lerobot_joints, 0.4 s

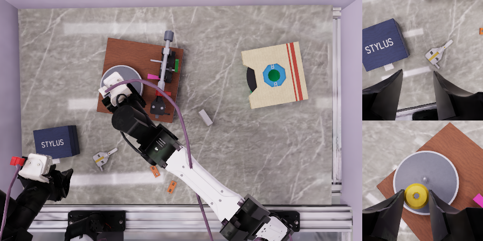R joints 50 136 118 -11 9 11, 436 187 142, 67 57 -47, 61 -79 -9, 36. L joints 22 54 56 -57 22 26, 221 342 190, 64 -14 -75, -20 -98 2, 46. Camera 359 1 856, 0 1 -100, 0 -100 -1
{"right_j1.pos": 49.7, "right_j2.pos": 136.2, "right_j3.pos": 118.1, "right_j4.pos": -10.7, "right_j5.pos": 8.6, "right_j6.pos": 10.6, "right_grip.pos": 42, "left_j1.pos": 21.9, "left_j2.pos": 54.4, "left_j3.pos": 55.8, "left_j4.pos": -56.8, "left_j5.pos": 21.7, "left_j6.pos": 26.3, "left_grip.pos": 54}

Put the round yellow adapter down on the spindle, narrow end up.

{"right_j1.pos": 48.9, "right_j2.pos": 143.5, "right_j3.pos": 128.4, "right_j4.pos": -14.8, "right_j5.pos": 8.1, "right_j6.pos": 5.2, "right_grip.pos": 0, "left_j1.pos": 22.0, "left_j2.pos": 54.6, "left_j3.pos": 57.3, "left_j4.pos": -59.4, "left_j5.pos": 20.9, "left_j6.pos": 27.2, "left_grip.pos": 53}
